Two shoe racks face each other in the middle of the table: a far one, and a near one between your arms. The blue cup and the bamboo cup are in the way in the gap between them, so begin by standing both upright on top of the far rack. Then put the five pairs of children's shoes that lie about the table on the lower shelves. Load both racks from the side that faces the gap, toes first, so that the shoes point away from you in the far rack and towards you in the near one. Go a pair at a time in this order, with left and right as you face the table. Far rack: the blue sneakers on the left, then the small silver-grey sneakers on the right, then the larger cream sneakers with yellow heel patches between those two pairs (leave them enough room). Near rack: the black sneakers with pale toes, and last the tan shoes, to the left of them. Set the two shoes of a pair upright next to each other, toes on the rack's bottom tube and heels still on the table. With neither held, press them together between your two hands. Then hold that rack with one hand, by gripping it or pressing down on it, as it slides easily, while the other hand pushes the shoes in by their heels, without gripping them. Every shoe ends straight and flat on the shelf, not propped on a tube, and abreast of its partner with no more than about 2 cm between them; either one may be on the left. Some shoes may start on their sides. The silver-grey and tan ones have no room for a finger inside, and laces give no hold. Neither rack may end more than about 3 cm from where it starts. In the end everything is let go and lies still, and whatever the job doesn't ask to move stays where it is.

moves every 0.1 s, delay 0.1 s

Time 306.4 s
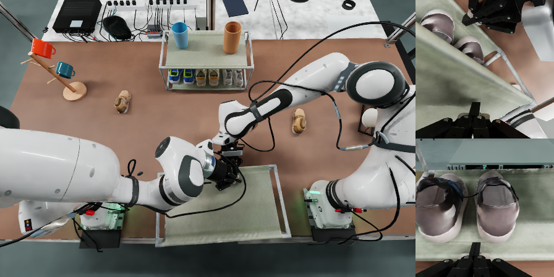C570 R523727285506561421400500492000e611607333 L529684275569571485552466578000e402568266

R509497478503502500500 L496511501
R508497485503502499500 L496511501
R507496491503502499500 L496511501
R504495496503503499500 L496511501
R501495498503503499500 L496511501
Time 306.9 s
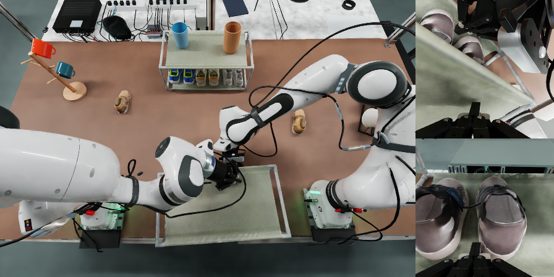C570 R524727279507561421400499490000e611606333 L529684275569571485552466578000e402568266

R498495497503503499500 L496511501
R496495497503503498500 L496511501
R494495497503503498500 L496511501
R491495497503503498500 L496511501
R490495498503503498500 L496511501
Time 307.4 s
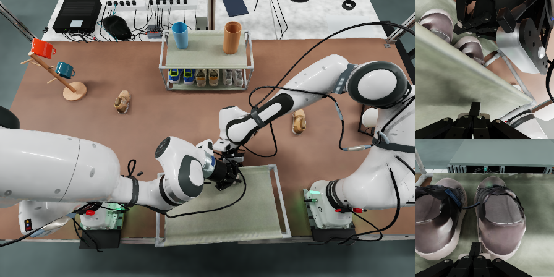C570 R524727279507561421400499491000e610606333 L529684275569571485552466578000e402568266

R490496498503503498500 L496511501
R492496498502503498500 L496511501
R494496498502503499500 L496511501
R496497499502503499500 L496511501
R497497499502503498500 L496511501
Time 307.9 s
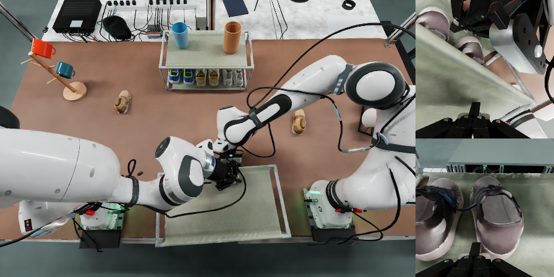C570 R522727279507562422400499490000e609606332 L529684275569571485552466578000e402568266

R500497500502503498500 L496511501
R502497501502503498500 L496511501
R502496510502503499500 L496511501
R501495519502503499500 L496511501
R500494529501502499516 L496511501
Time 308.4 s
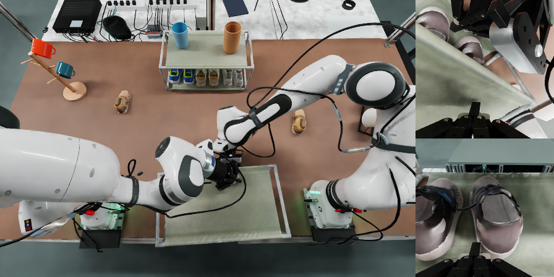C570 R521727279506562422400499491000e609606332 L529684275569571485552466578000e402568266

R501494536501502499516 L496511501
R502494532500501499514 L496511501
R503495525 L496511501
R504496514 L496511501
R504497506 L496511501
